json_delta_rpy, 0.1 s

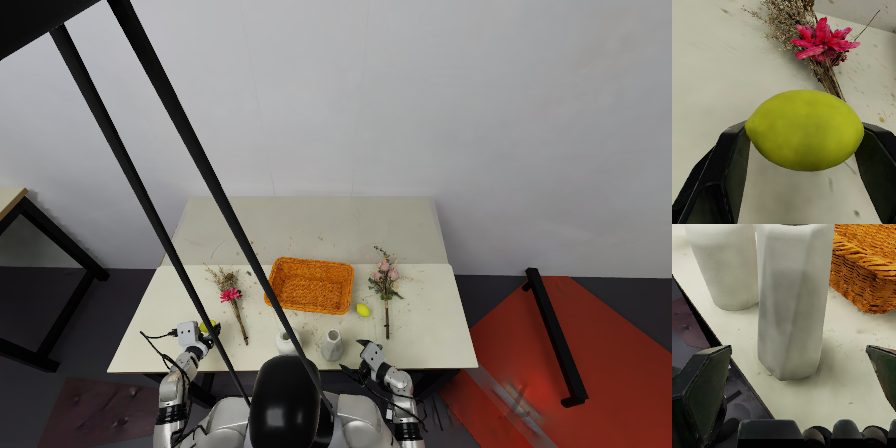R 180 -139 93, 56 73 -38, 79 -61 -2, 82. L 268 298 86, 88 -4 -46, 7 -97 22, 53. Camera -95 -66 1014, 64 -3 -76, -2 -100 2

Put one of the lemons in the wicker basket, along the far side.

{"left": {"position": {"x": 7.7, "y": -11.2, "z": 3.1}, "grip": 0.46}}
